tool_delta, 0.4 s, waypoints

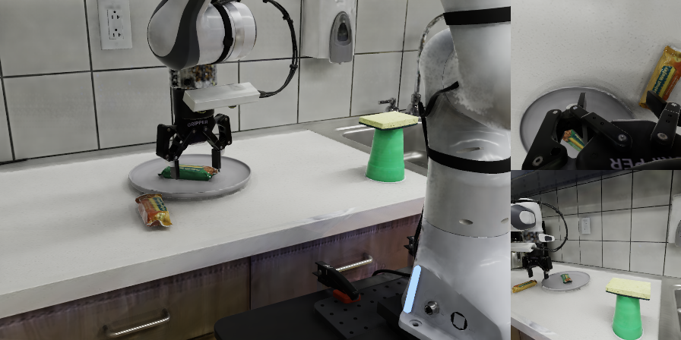R -110 338 965, 1 100 1, -78 1 -63, 88. Camera 402, 0 32 95, 100 0 0

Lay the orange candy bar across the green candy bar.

R503600525498501539500
